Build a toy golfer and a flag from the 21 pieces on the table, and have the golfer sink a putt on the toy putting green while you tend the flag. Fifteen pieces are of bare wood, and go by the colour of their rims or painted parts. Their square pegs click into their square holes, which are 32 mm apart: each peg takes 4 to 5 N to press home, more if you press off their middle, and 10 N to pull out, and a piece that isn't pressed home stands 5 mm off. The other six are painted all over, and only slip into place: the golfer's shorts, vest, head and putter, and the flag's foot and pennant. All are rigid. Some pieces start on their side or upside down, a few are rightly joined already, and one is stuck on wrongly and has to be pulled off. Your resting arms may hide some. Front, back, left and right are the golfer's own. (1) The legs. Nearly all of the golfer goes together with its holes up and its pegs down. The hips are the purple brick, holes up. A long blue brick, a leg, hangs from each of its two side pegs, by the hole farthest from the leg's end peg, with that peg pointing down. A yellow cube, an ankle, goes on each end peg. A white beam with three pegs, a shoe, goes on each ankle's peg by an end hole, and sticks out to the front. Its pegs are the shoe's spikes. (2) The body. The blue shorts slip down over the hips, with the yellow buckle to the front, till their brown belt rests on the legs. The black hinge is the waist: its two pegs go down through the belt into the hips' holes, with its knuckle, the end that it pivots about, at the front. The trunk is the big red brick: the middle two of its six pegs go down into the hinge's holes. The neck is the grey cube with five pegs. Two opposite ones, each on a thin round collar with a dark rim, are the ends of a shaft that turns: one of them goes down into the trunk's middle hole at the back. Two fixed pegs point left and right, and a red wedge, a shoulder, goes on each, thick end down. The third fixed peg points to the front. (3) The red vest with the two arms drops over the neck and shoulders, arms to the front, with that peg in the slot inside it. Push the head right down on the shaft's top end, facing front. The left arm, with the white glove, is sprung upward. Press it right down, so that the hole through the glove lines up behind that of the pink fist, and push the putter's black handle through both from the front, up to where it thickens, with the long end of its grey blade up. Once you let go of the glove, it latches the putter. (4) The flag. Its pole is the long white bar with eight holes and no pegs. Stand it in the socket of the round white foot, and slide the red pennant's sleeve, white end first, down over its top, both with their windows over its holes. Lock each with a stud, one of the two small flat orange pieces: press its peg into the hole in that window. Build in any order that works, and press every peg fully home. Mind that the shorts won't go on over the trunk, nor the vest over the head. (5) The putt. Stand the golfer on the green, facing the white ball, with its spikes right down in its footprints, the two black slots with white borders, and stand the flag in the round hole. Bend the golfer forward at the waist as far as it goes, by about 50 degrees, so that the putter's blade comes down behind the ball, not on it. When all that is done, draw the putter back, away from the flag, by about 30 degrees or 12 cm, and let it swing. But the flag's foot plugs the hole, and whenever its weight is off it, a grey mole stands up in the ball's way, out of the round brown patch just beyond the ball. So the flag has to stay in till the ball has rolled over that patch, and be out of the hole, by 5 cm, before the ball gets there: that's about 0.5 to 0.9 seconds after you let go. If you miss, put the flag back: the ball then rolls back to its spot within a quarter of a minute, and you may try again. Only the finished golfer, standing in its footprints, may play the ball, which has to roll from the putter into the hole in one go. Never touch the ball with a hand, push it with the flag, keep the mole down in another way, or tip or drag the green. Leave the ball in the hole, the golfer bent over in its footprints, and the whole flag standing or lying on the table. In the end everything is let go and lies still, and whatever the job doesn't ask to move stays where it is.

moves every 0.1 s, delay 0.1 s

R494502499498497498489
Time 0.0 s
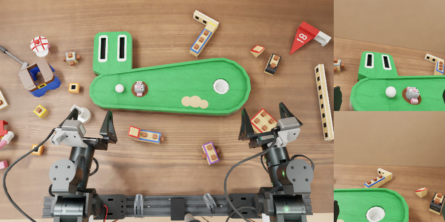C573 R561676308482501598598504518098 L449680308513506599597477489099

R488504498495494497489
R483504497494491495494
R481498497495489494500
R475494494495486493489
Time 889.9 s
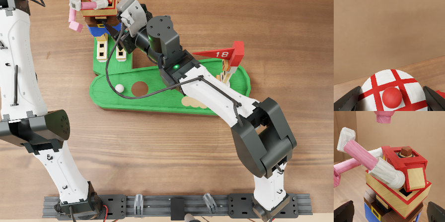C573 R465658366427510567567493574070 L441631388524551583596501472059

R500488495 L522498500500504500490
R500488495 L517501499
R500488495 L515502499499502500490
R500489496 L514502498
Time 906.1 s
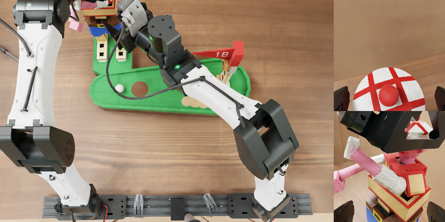C573 R465655365426508567566493574070 L453642387524549584596500473084

L498503501
L491489487501499501500
L485475474503500501500
L480457468506500501500
L477442470510500502500
L471441477510499504486
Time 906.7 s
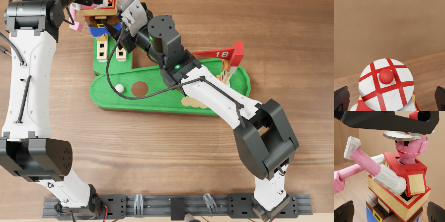C573 R465655365426508567566493574070 L450634379524547585596499473084

L469444485510500505486
L463458490508500506481
L460474495505500507487
L459501495499500507485
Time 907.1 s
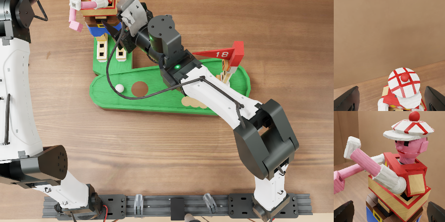C573 R465655365426508567566493574070 L440617373520540589597504476059

L460519494495501507491
L465526494494501506500
L466531493493501506500
L466533491493501506500
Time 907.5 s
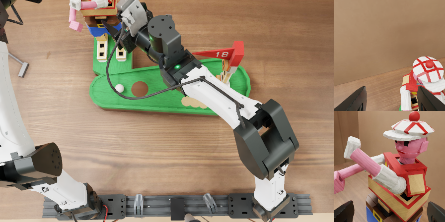C573 R465655365426508567566493574070 L429622371517546587597507477050

L464529488494501507500
L466527488494501507500
L469525489494502506500
L471526490494502506500
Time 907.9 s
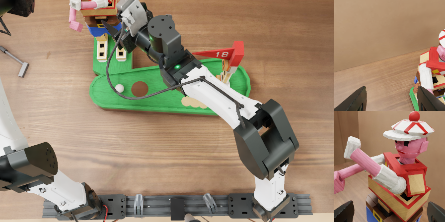C573 R465655365426508567566493574070 L418632368514554583597509478050

L470530493494502505500
L467536492492501505500
L464538491491501505500
L461540491491501505500
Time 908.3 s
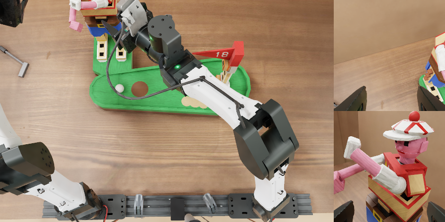C573 R465655365426508567566493574070 L409638364510559580597512478050

L470535495493501504500
L470537494492501503500
L468538492491501504500
L461541490490500504500
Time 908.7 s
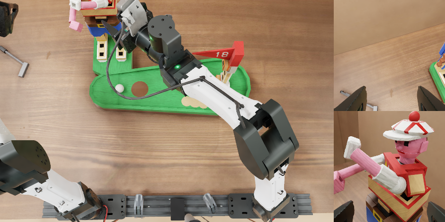C573 R465655365426508567566493574070 L401644361507563577597515479050

L470536493492501503500
L470537493492501504500
L468539491491501504500
L462544488490500504500
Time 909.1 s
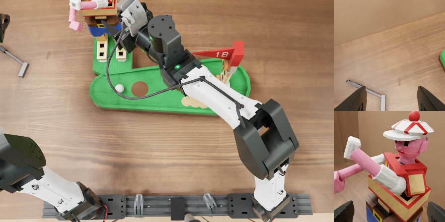C573 R465655365426508567566493574070 L394650359505567574596517478050

L469539490491499503500
L472542492491500503500
L473545493491501502500
L470550492490500502500
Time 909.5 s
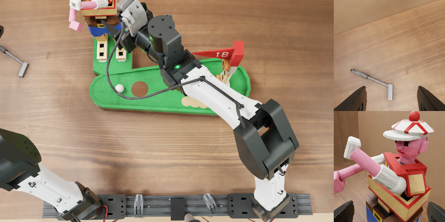C573 R465655365426508567566493574070 L385659356502572569596518478050

L471556492489500501500
L475558492489500500500
L477558492490500499500
L482544493492500499500
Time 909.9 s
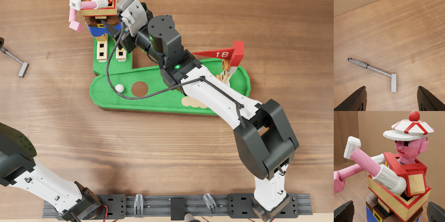C573 R465655365426508567566493574070 L379673355502578562596516477050

L482545492492500499500
L482547492491500499500
L480556490490500498500
L483548491491500498500
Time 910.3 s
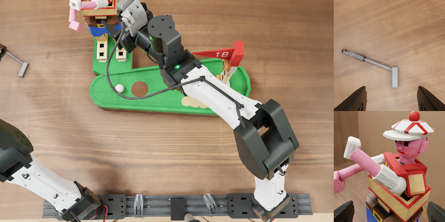C573 R465655365426508567566493574070 L377681354503581558596513477050

L485549490491500498500
L485549491491501498500
L485552490491501498500
L488554491491500497500
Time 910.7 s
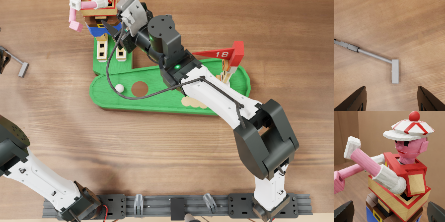C573 R465655365426508567566493574070 L374694353505586551597509476050

L492547491492500497500
L495541492493501497500
L496535493494501498500
L497532494495501498500
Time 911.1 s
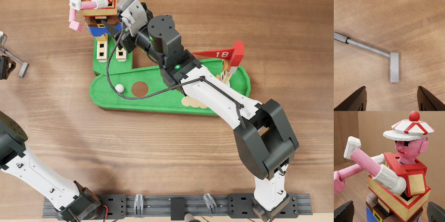C573 R465655365426508567566493574070 L373703352507588547597505476050

L498530493495501498500
L499529494495501498500
L500529494495501498500
L500529494496501498500
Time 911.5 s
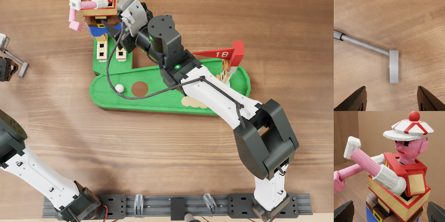C573 R465655365426508567566493574070 L373706352507589546597504476050

L500529493496500497500
L501529493495500497500
L501526494495500497500
L500523494496500498500
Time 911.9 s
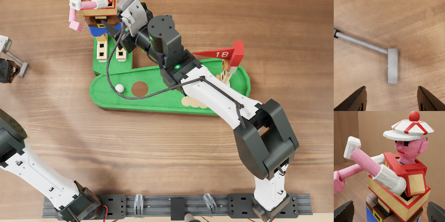C573 R465655365426508567566493574070 L373710352508589545597503476050

L499520494497500498500
L500519494497500498500
L499518495497500498500
L499517495497500498500
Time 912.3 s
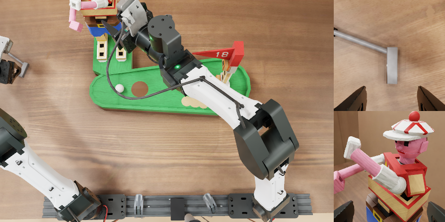C573 R465655365426508567566493574070 L373710352508589544597503476050

L499517495497500498500
L499517495497500498500
L499517495497500498500
L499517495497500498500
L499515495
L499510496
L500504498
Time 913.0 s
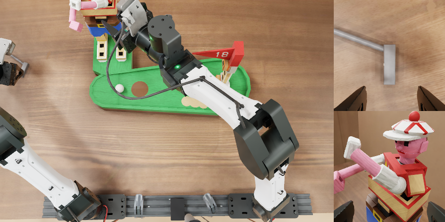C573 R465655365426508567566493574070 L374714351510590542597501476050

hold
hold
L499502499
L499501499
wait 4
L498503506501501501500
L497506512502501502500
L497510514502501502500
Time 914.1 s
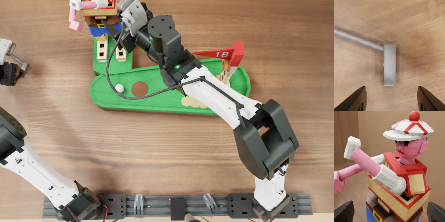C573 R465655365426508567566493574070 L373716352510590543597501476050

L497509515502501502500
L499507515
L499504515503500502500
L498501513503500502500
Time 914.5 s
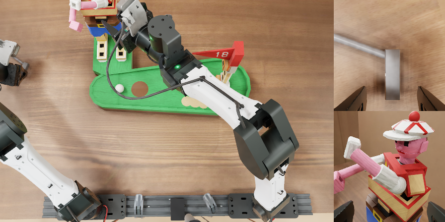C573 R465655365426508567566493574070 L373721354510590543597502474050

L498501511
L499503509
L499501508
L500499506500499500500
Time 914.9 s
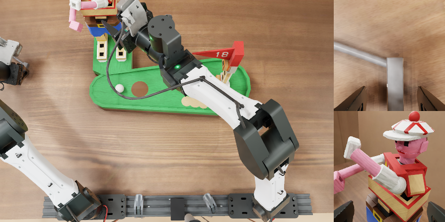C573 R465655365426508567566493574070 L373724356509590543596502474050

L501498503
L500498503500499499500
L500498503
L500497503
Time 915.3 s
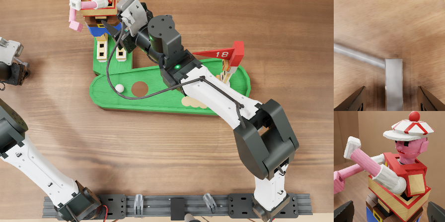C573 R465655365426508567566493574070 L374724356510590543596502474050

L500496504
L499495504
L499495504
L499495504
L499495504
L499495504
L499495505
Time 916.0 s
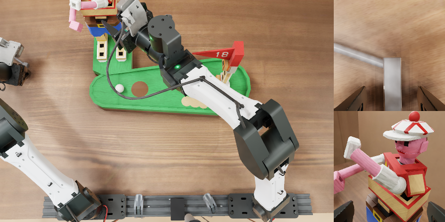C573 R465655365426508567566493574070 L374724355510590542596502474050

L499496504
L500497503
L501498502
L501498502
